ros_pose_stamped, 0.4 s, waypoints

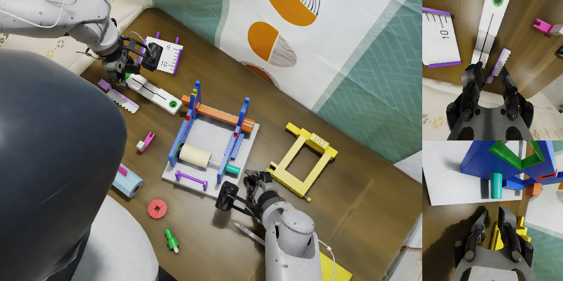R 409 -136 30, 45 63 -64, 73 16 67, 20. L 436 287 87, 0 -21 -98, -92 -37 8, 37. Camera 113 -203 1105, 28 19 -94, 55 -83 0
right_pose: {position: {x: 0.4090, y: -0.1363, z: 0.0303}, orientation: {x: 0.491, y: 0.760, z: 0.426, w: 0.020}}
right_gripper: {position: 0.0201}
left_pose: {position: {x: 0.4359, y: 0.2870, z: 0.0869}, orientation: {x: 0.827, y: -0.553, z: 0.059, w: 0.086}}
left_gripper: {position: 0.0365}

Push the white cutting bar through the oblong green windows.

right_pose: {position: {x: 0.4109, y: -0.1380, z: 0.0293}, orientation: {x: 0.494, y: 0.760, z: 0.422, w: 0.024}}
right_gripper: {position: 0.0007}
left_pose: {position: {x: 0.4535, y: 0.3234, z: 0.0753}, orientation: {x: 0.769, y: -0.638, z: 0.027, w: 0.041}}
left_gripper: {position: 0.0374}
